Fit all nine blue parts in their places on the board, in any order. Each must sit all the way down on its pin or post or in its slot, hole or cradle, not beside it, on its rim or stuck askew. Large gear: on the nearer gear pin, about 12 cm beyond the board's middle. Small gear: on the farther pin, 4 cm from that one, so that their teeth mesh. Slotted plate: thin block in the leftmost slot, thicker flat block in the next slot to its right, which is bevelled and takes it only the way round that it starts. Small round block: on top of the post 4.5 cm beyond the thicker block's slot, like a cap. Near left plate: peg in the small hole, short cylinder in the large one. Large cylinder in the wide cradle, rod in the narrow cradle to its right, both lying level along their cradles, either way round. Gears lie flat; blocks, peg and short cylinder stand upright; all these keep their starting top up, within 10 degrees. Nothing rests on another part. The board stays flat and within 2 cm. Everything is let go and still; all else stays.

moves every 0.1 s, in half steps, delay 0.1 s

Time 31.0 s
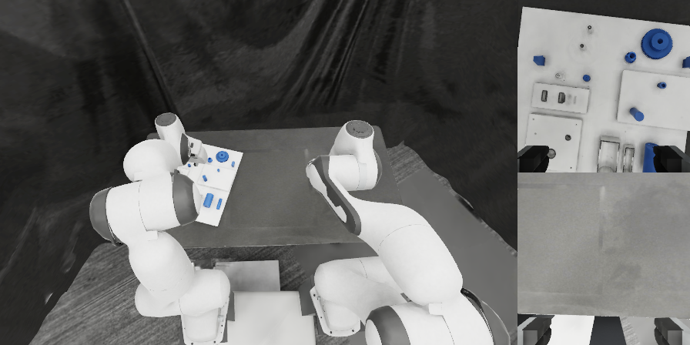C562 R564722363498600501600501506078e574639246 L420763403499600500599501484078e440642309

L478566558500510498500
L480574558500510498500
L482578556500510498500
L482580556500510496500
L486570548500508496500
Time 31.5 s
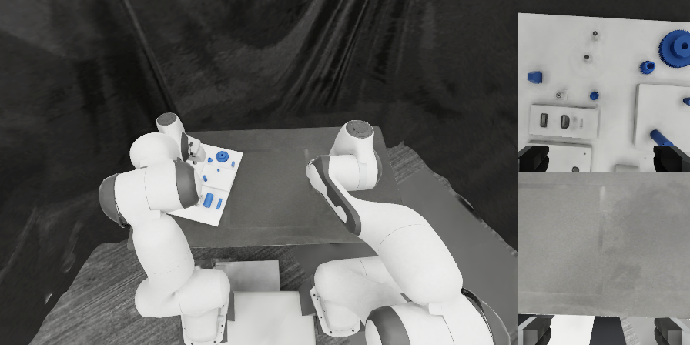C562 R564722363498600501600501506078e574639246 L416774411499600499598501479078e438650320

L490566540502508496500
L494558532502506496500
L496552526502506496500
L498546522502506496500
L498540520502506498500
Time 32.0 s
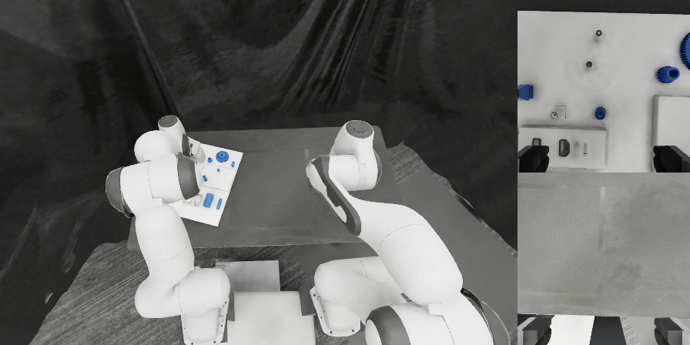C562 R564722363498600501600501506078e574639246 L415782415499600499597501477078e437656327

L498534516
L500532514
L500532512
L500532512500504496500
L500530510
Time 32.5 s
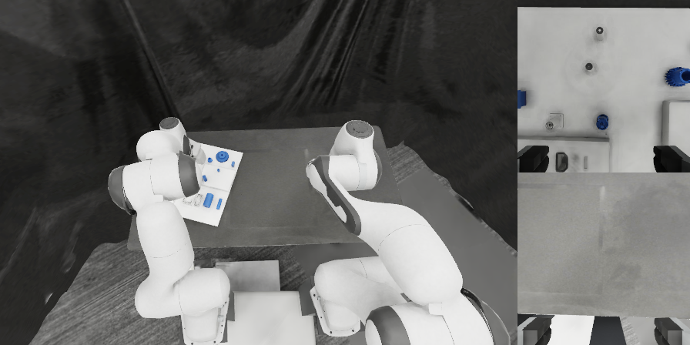C562 R564722363498600501600501506078e574639246 L415786415499600499597501476078e436658330

L500524510
L500518508
L502514508
L502512508
L502512506
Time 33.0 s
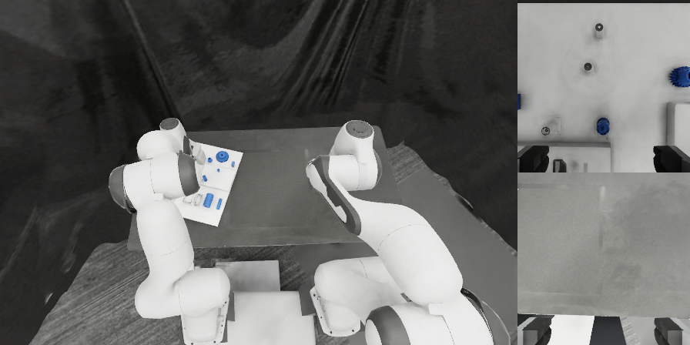C562 R564722363498600501600501506078e574639246 L415787416500600499597500475078e436659331

L500510504
L500506502
hold
hold
hold
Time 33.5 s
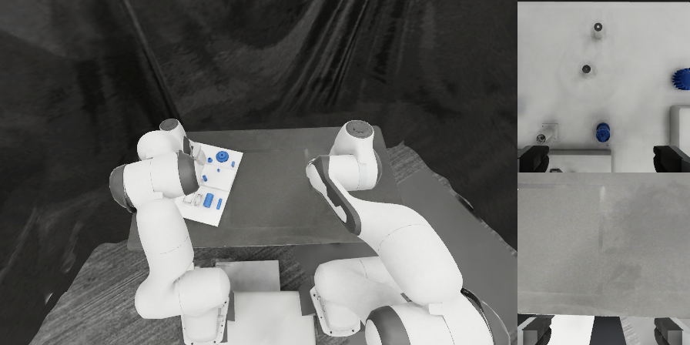C562 R564722363498600501600501506078e574639246 L415789417501600500597499474078e435661332

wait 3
L502510500500500500460
L502520504500500500460
L502522504500500500472
L502528504500500502494
L502528506500500502508
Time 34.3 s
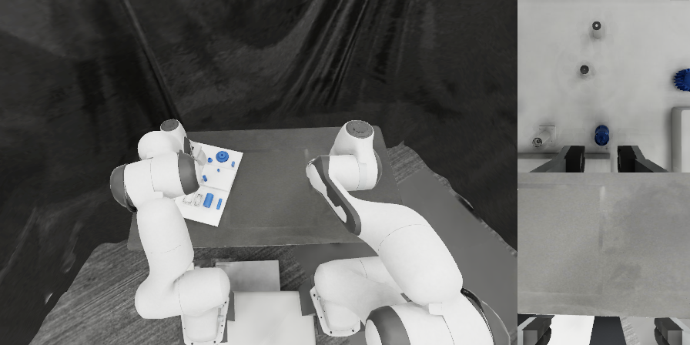C562 R564722363498600501600501506078e574639246 L415791417501600500597499474033e435662332

L500528506
L500522506
L500520506
L502520506
L502518504
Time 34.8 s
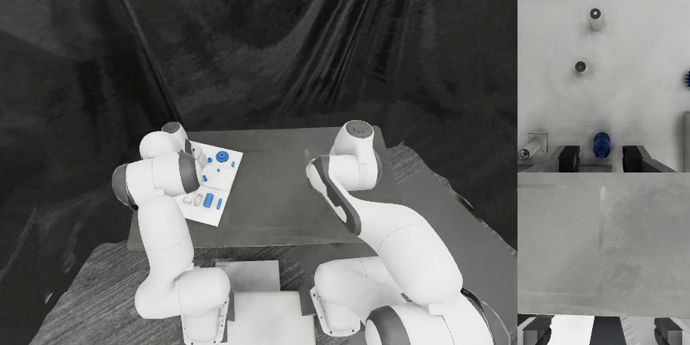C562 R564722363498600501600501506078e574639246 L415794417500600500597500474032e435664334

L502516504
L500514504
L500510504
L500508504
L500506504
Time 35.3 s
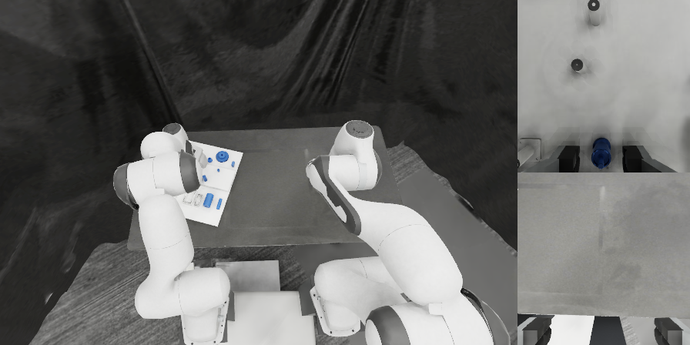C562 R564722363498600501600501506078e574639246 L415796417500600500597500474032e434665335

L500504504
L500504504
L500504504
L502504502
L502504502
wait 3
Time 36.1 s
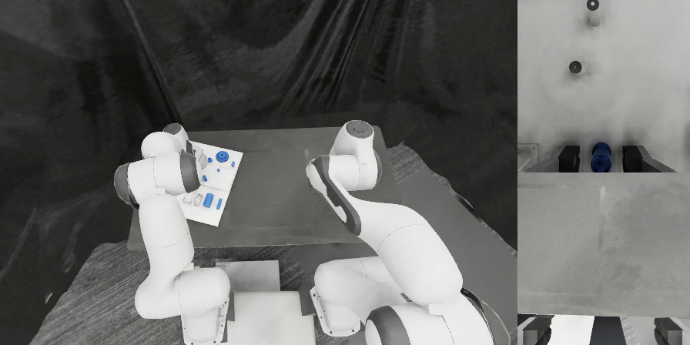C562 R564722363498600501600501506078e574639246 L415797418500600500597500474032e434666336

hold
hold
hold
hold
hold
hold
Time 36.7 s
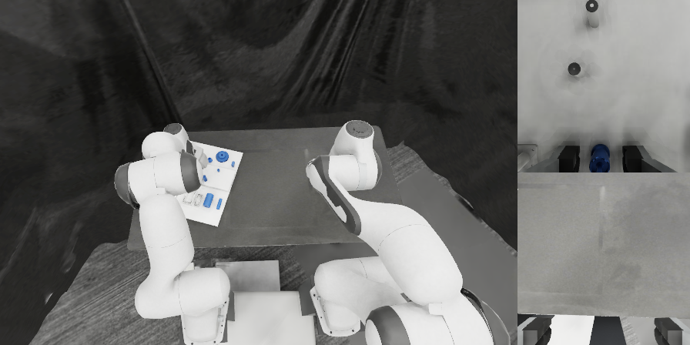C562 R564722363498600501600501506078e574639246 L415797418500600500597500474032e435666336

L498498498500500500469
L498498498500502500469
L498498498500502500485
L498500498500502500489
L500500498500502500489
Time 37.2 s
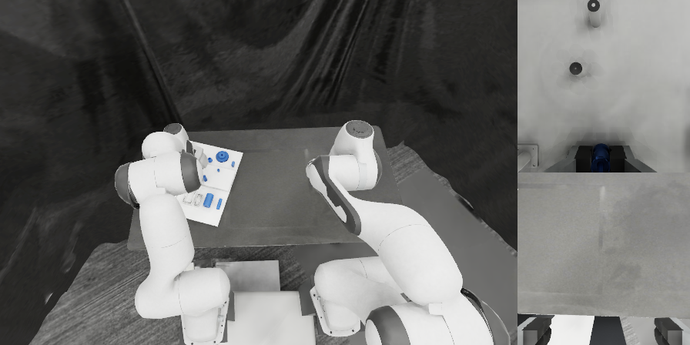C562 R564722363498600501600501506078e574639246 L415797418500600500597500474012e435665335

L500500498500500500489
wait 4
L500492494
L502486488
L502478488
L502470488
L498460490
L494452490
L476454494
L460458496
L464468494
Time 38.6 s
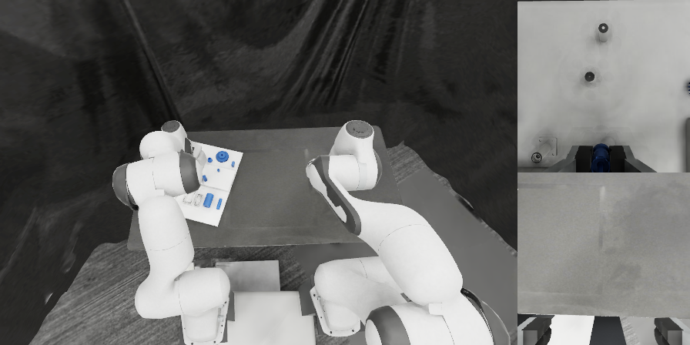C562 R564722363498600501600501506078e574639246 L412791419499600502597502475012e434663334

L462480500
L464488504496504498490
L468494508496504498490
L470498508496504498490
L478500508494504498490
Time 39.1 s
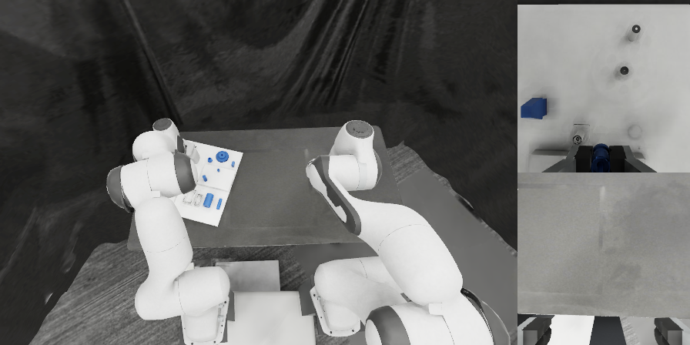C562 R564722363498600501600501506078e574639246 L406789419499600502597502476012e432663333

L482506508494504498490
L486512508496504496490
L486514510496504496490
L484516510496504496490
L484516510496504496490
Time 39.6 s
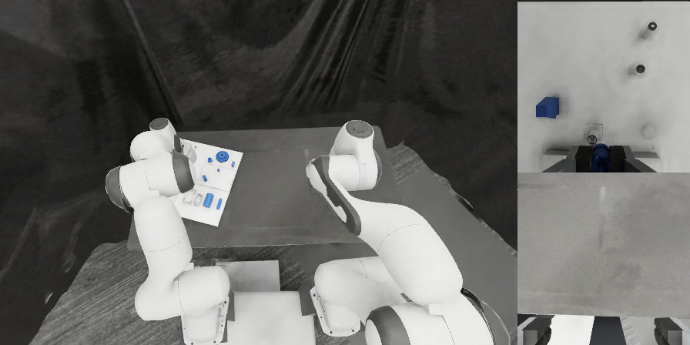C562 R564722363498600501600501506078e574639246 L402790420498600501597502476012e431664333

L490512510496504496490
L494508508496504496490
L498504506496504496490
L500502506496504496490
L500500504
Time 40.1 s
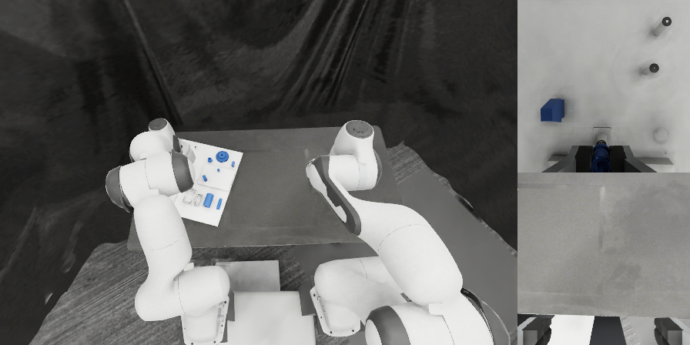C562 R564722363498600501600501506078e574639246 L401791420498600501597502475012e430665334

L500500504
L500502504
L502502504
L504502502
L504502502
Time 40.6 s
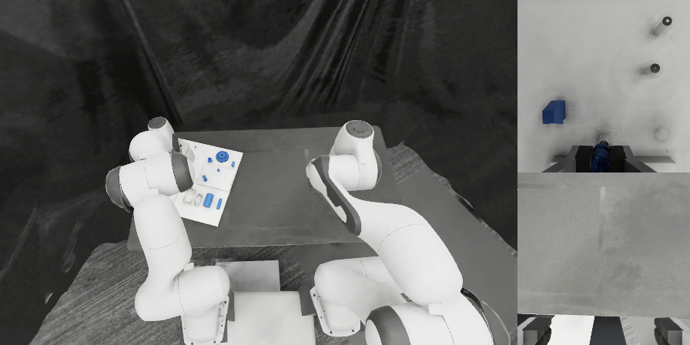C562 R564722363498600501600501506078e574639246 L401791421499600499596500473012e429666335

hold
hold
hold
hold
hold
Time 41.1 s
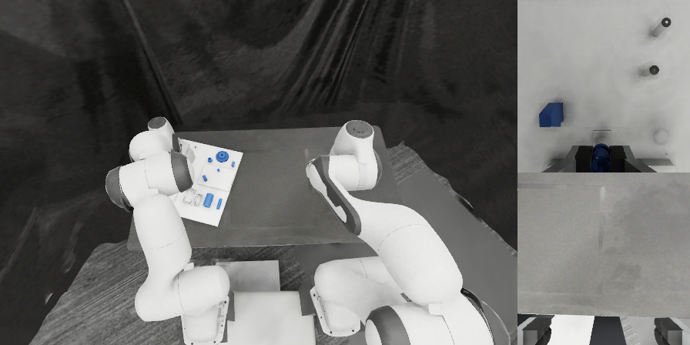C562 R564722363498600501600501506078e574639246 L401791421500600499596500474012e429666335

L500500498
hold
hold
hold
L500502498
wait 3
L500504498
L500504498
hold
hold
L500502500
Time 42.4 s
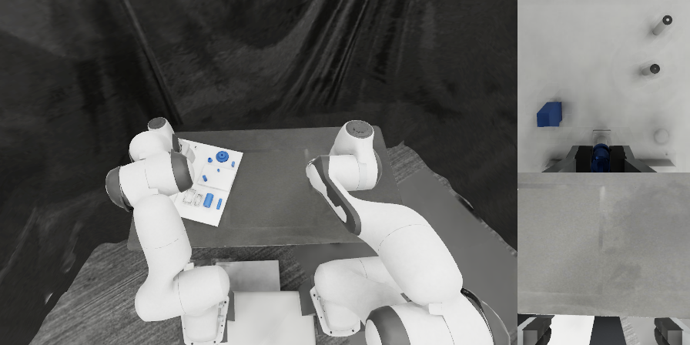C562 R564722363498600501600501506078e574639246 L401792421500600499597500474012e429666335

hold
hold
L500502500
hold
L500502500
L500504500
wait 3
L500502500
hold
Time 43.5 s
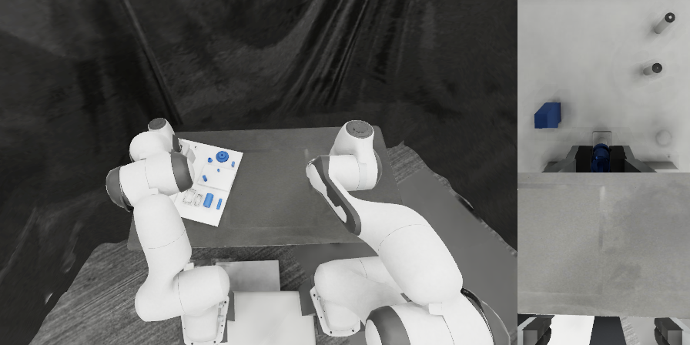C562 R564722363498600501600501506078e574639246 L401793421500600500597500474012e429667335

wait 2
L502502500
hold
L502504500
L500506500
L500506500
L500508500
L500510500
L500508500
L500508500
L500506500
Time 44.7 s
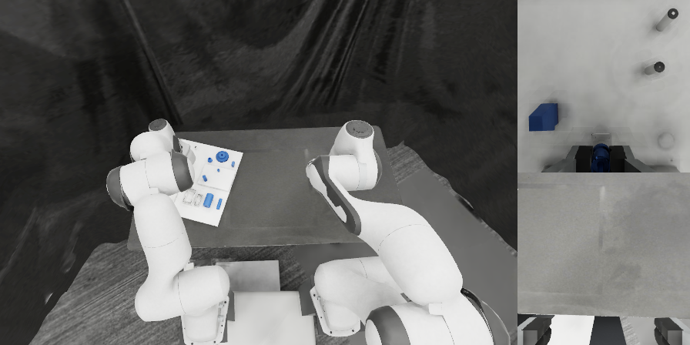C562 R564722363498600501600501506078e574639246 L401794421500600500597500474012e429668336

L500506500
L500506500
L500506500
L500506500
L500506500
L500506500
L500506500
L500502500
L500498500
L500498500500500500521
L500498500500500500521
L500498500500500500520
L500494502
L498488504
L498486506
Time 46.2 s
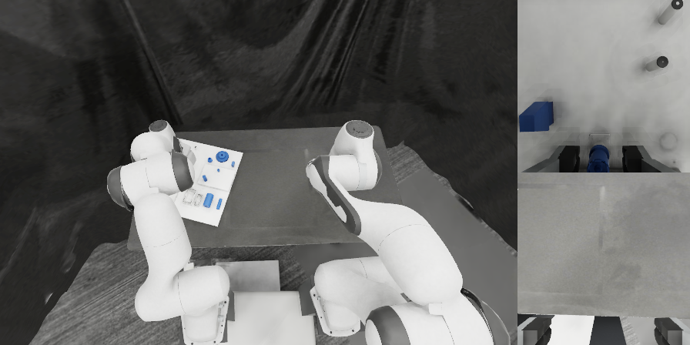C562 R564722363498600501600501506078e574639246 L401795420500600499597500474031e429668336

L498486504
L500488504
L502482496
L504478488
L504470486
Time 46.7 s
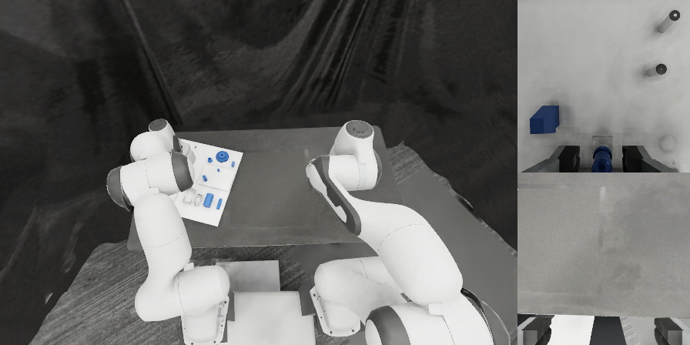C562 R564722363498600501600501506078e574639246 L401793422500600501596501474031e429667335

L504462484
L496456492
L486452500496498500500
L476466508494496498500
L472482516494496498500
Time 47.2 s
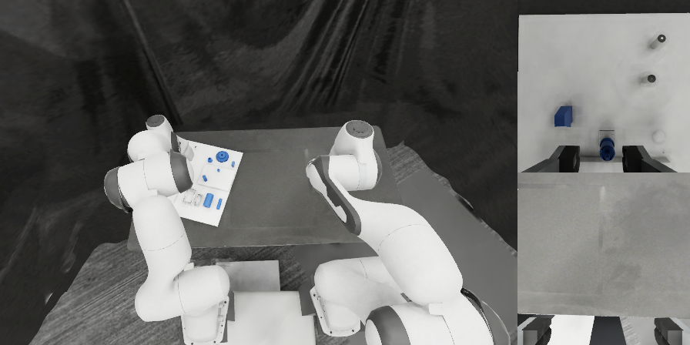C562 R564722363498600501600501506078e574639246 L399786423500600502597501475031e429665333

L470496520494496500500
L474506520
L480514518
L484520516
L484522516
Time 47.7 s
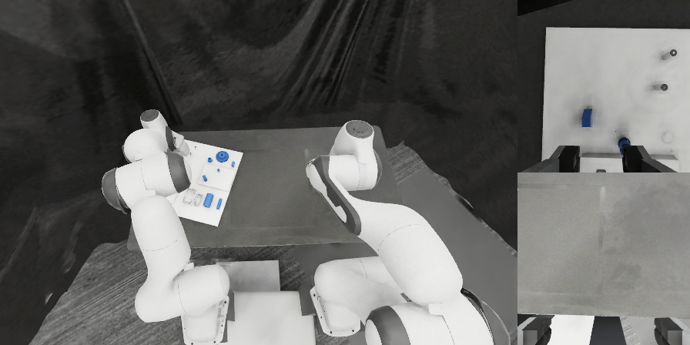C562 R564722363498600501600501506078e574639246 L396784426500600502597501476031e427666334

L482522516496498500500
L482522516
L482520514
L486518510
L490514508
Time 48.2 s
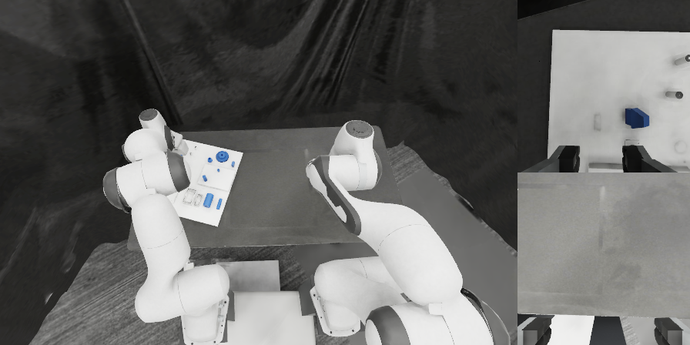C562 R564722363498600501600501506078e574639246 L393786428500600502597501477031e427668335

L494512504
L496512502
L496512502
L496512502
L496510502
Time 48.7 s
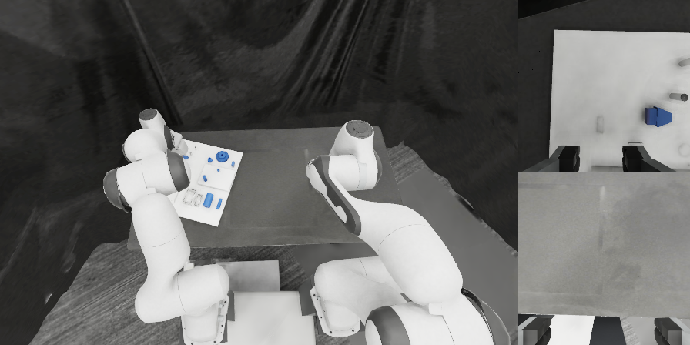C562 R564722363498600501600501506078e574639246 L393787429500600501597500477031e426669336

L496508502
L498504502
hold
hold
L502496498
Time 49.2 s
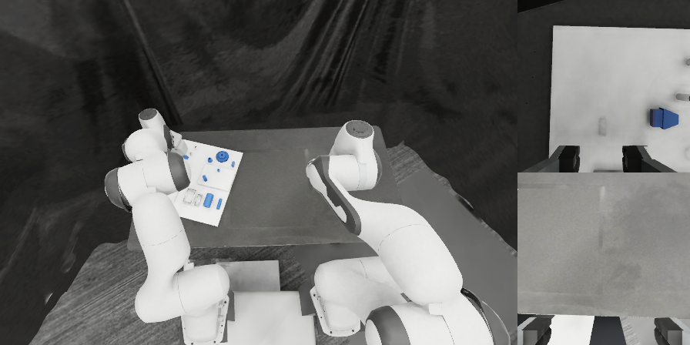C562 R564722363498600501600501506078e574639246 L392788429500600500597500477031e426670337

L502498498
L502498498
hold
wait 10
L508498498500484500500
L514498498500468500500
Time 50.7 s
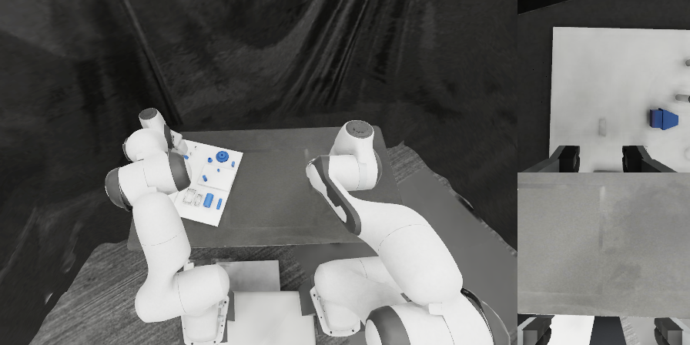C562 R564722363498600501600501506078e574639246 L393788429500600500598500480032e427670337

L518498498500454500500
L522498496498448500500
L524498496498444500500
L522498494498444500500
L522498494500442502500
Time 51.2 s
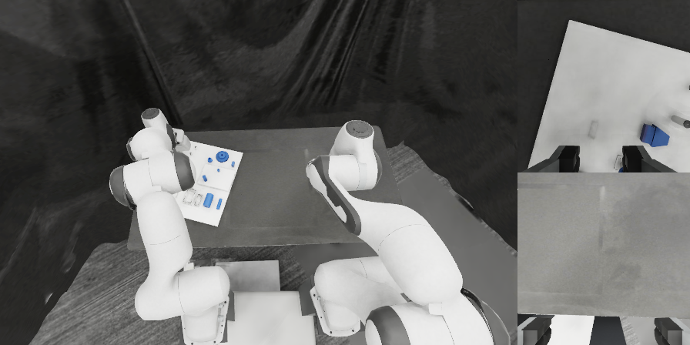C562 R564722363498600501600501506078e574639246 L396788430501600500600499508032e430670338

L522498494500442502500
L522498494500442502500
L522496494500444502500
L520498494500444502500
L520498494500442502500
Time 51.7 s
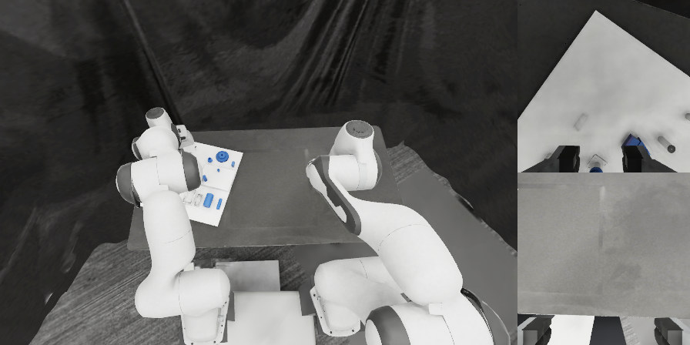C562 R564722363498600501600501506078e574639246 L401788430501600500590499544032e435670339

L520498494500442502500
L520498494500442502500
L520498494500442502500
L520498494500444502500
L520500494500444500500
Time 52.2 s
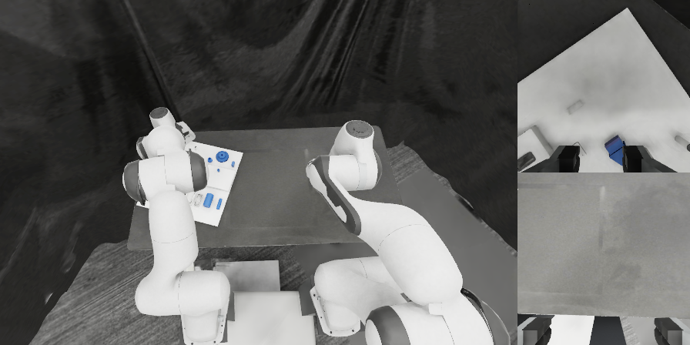C562 R564722363498600501600501506078e574639246 L404787430500600500572500570032e439670339

L520500494500442500500
L514500492500458502500
L514500492500458502500
L516500494500456502500
L512500494500464502500
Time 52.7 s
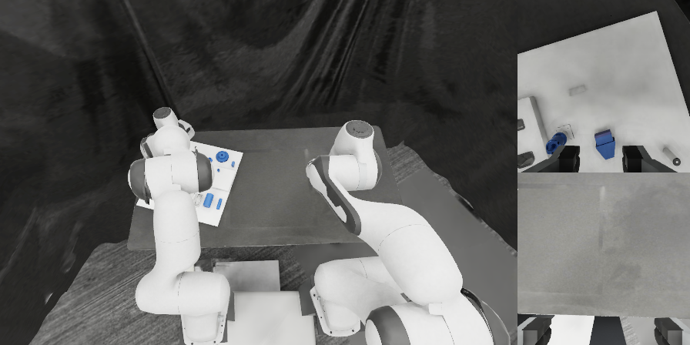C562 R564722363498600501600501506078e574639246 L407787430501600500549500587032e442669339

L514500494500462502500
L516500494500456502500
L512500494500464502500
L508502494500476502500
L504502494500486500500
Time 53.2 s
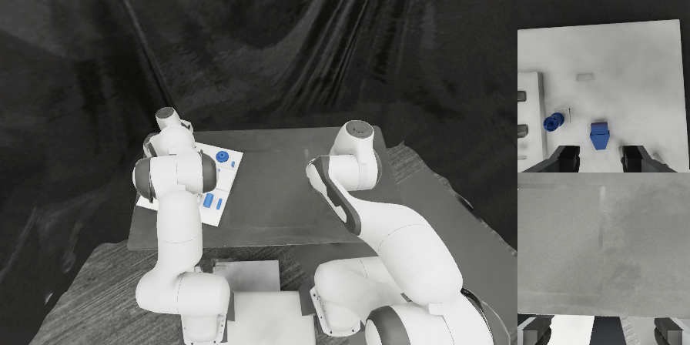C562 R564722363498600501600501506078e574639246 L409787430500600500530500595032e445669339

L500502494500492500500
L498502494
L500502494
L500502494
hold
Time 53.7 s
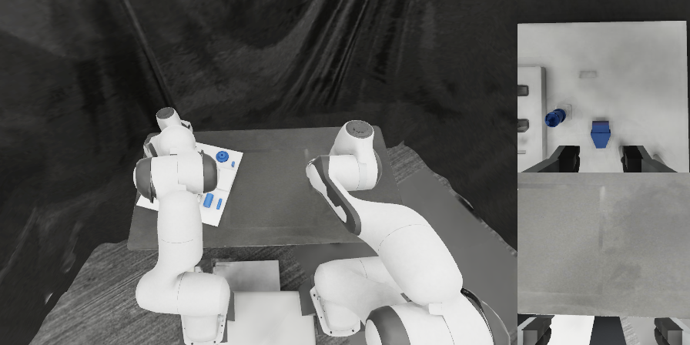C562 R564722363498600501600501506078e574639246 L409788429501600500527500596032e445669339

hold
hold
hold
hold
hold
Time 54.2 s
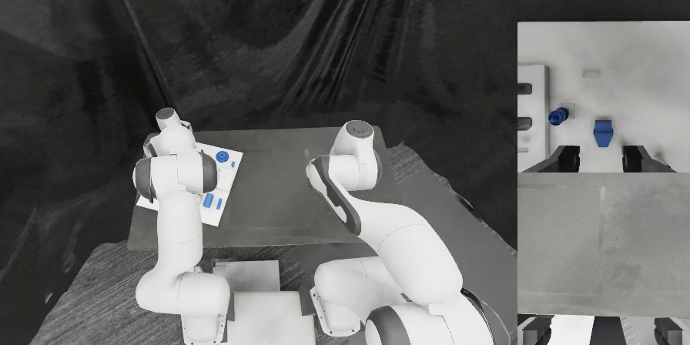C562 R564722363498600501600501506078e574639246 L409787429501600500526500596032e445669339

hold
L500506502
L500512502
L500514502
L498520502
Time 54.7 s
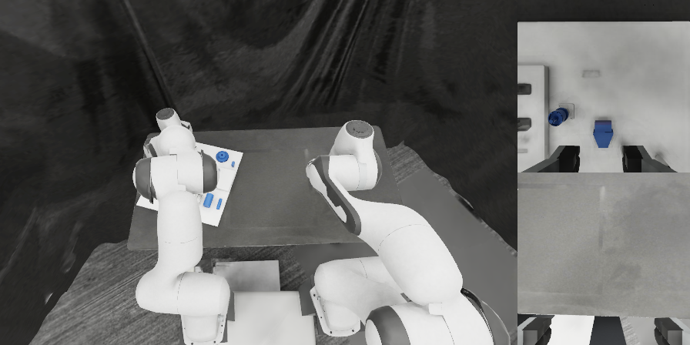C562 R564722363498600501600501506078e574639246 L410788429500600500526500596032e445669339

L498524504
L496524504
L496528506
L496530506
L496528508
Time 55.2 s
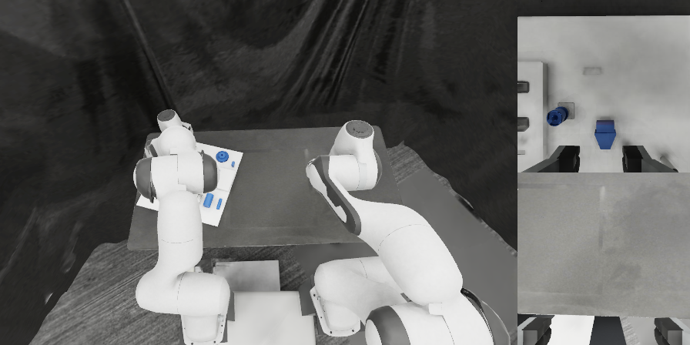C562 R564722363498600501600501506078e574639246 L410790428500600500527500596032e445670339

L494530508
L494532510
L494532510
L494532510
L494530512
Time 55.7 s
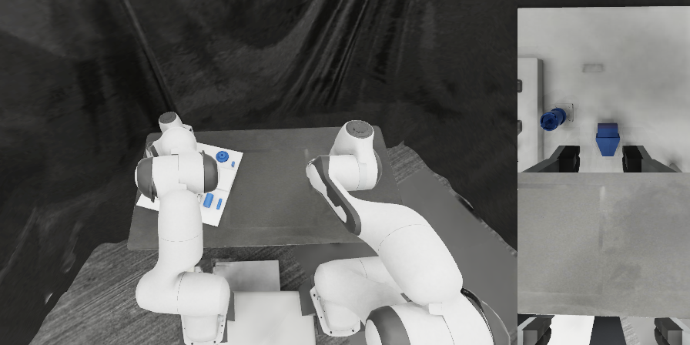C562 R564722363498600501600501506078e574639246 L410793428500600500527500596032e445671340

L494528512
L494524514
L494522514
L494520516
L494518516
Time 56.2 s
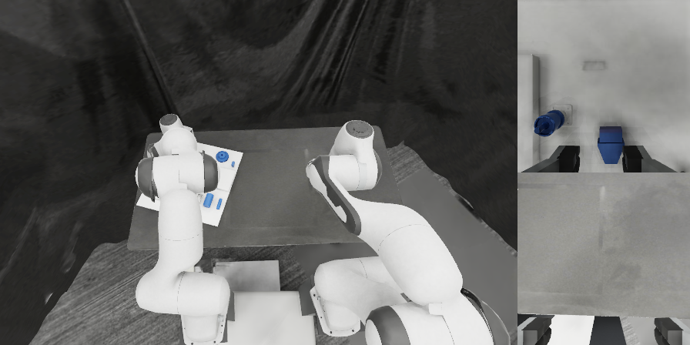C562 R564722363498600501600501506078e574639246 L410795427499600500527501596032e445672341

L494518516
L494518516
L494518516
L494516516
L496512512
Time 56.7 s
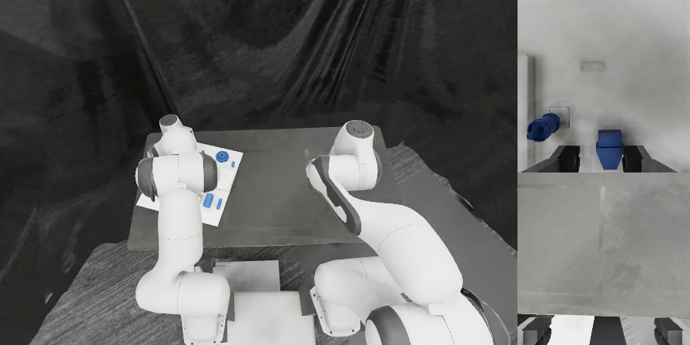C562 R564722363498600501600501506078e574639246 L409796429500600500526500597032e444673342

L498512506
L500510502
hold
L500500500500500500500
hold
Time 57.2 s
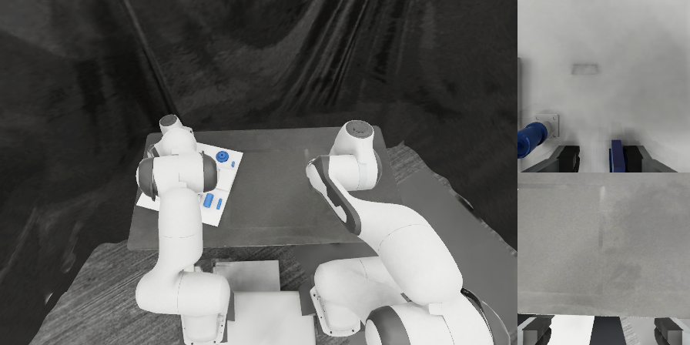C562 R564722363498600501600501506078e574639246 L409798429500600500526500597032e444675343

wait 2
L500496502
L500492502
L502490506
L504488508
L506488510498498500500
L506488508
L506490506498496500500
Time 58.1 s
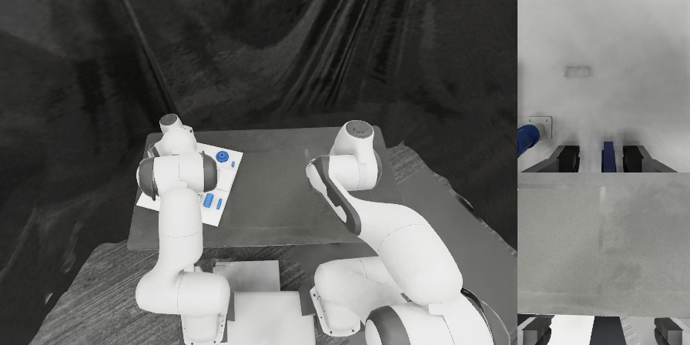C562 R564722363498600501600501506078e574639246 L409797431500600501526499596032e444676343

L508490504496494500500
L506490502496494498500
L506490498
L506490498
L506488496
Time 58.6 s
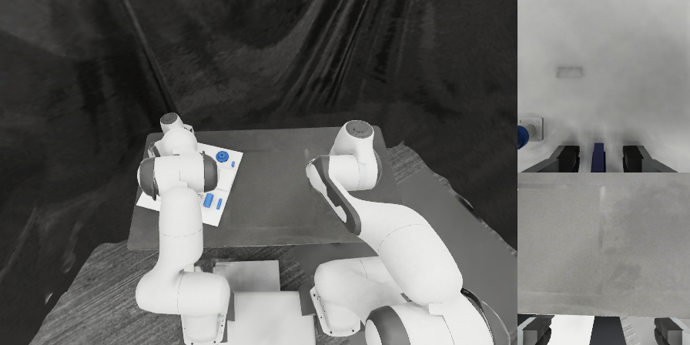C562 R564722363498600501600501506078e574639246 L409798432500600501525499597032e444677343

L506488496
L504488496
L502490496
L502492494
L500492494
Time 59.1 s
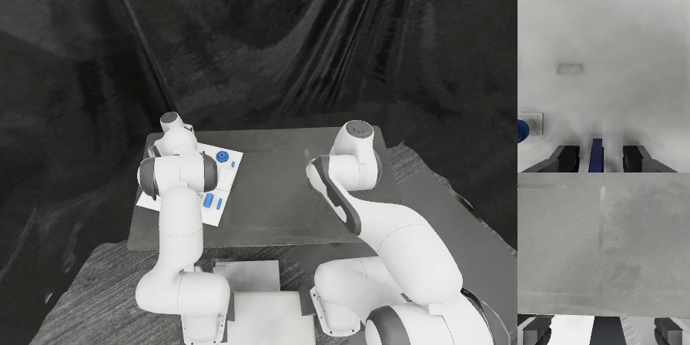C562 R564722363498600501600501506078e574639246 L410797432501600500524500597032e444677343

L500492494
L500494494
L500496494
L498498494
L500500494
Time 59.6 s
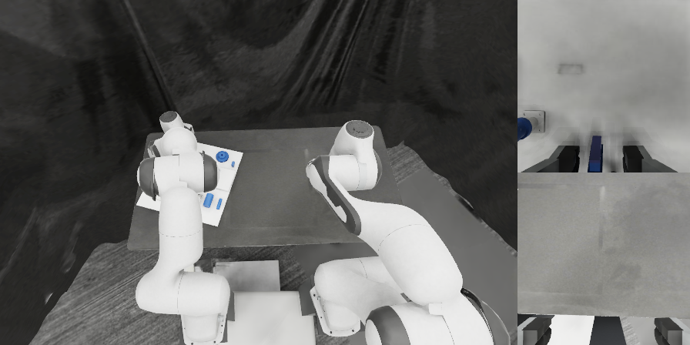C562 R564722363498600501600501506078e574639246 L410796432501600500523500597032e444676343

L500500494
L500500494
hold
hold
hold
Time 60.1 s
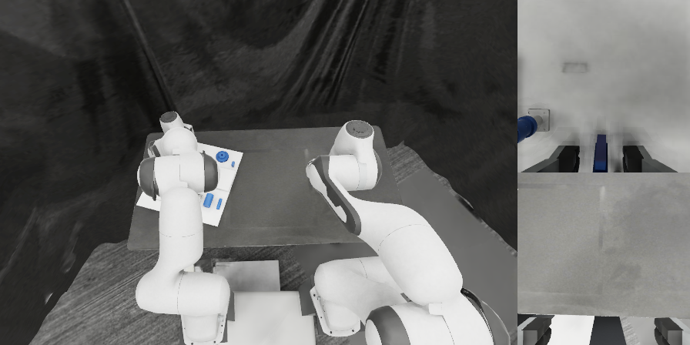C562 R564722363498600501600501506078e574639246 L410796431501600499523501597032e444676343

hold
hold
hold
L500502502502500502468
L500502502502500502468
L500500502502500502485
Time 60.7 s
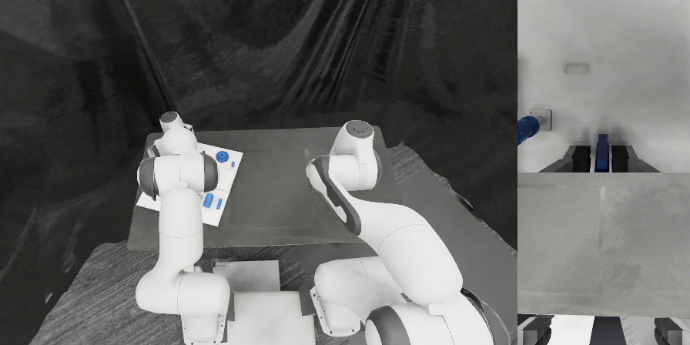C562 R564722363498600501600501506078e574639246 L410796431501600499524501597008e444676343

L500502502502500500493
L500500502500500500493
L500500502500500500493
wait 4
L500492498
L502486496
L502478494
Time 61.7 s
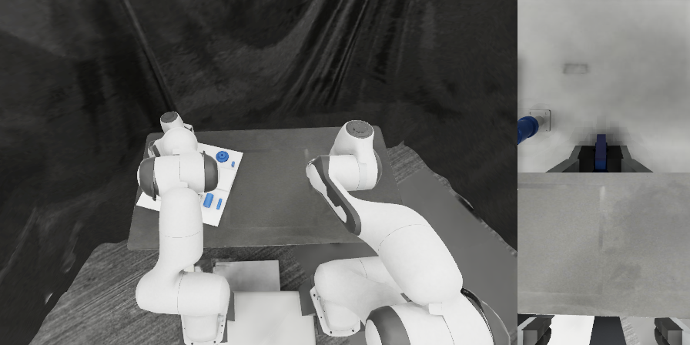C562 R564722363498600501600501506078e574639246 L410795432500600500524500597008e444675342

L502472494
L500464494
L500458492
L498448486498498498493
L498438478496494498493
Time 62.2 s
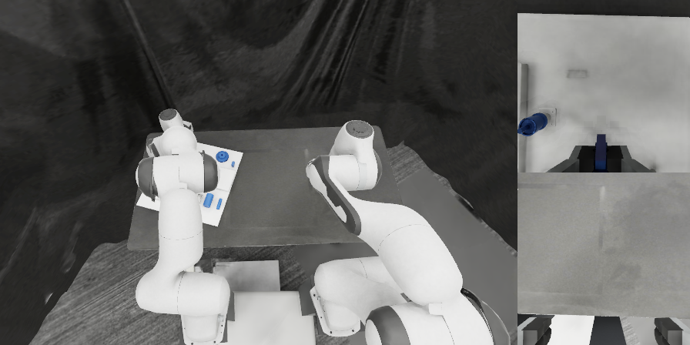C562 R564722363498600501600501506078e574639246 L409789432499600502524499597008e445671340

L484444452496488498493
L472452428496482498493
L474470428496484498493
L471484418496482496493
L471492416498480498493
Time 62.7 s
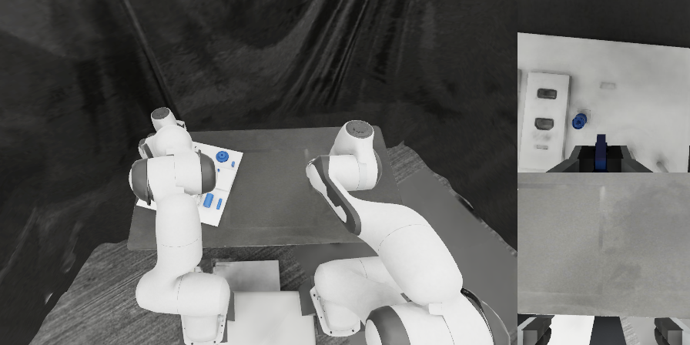C562 R564722363498600501600501506078e574639246 L404782424499600500515500599008e444664335

L467498410500478498493
L476498432502484498493
L476496432502484496493
L472496430502480496493
L465496420504476496493
